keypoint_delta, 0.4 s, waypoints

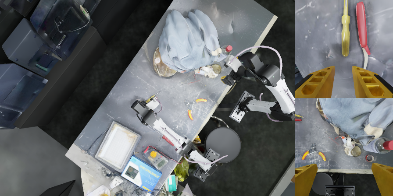R 431 1058 214, -38 90 23, 55 2 83, 94. L -24 1304 27, -12 94 31, 62 32 -71, 30. Camera 1356, 0 100 6, 100 0 0

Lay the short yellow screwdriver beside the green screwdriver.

R500500500500500500500500500 L507503506507498511513501505
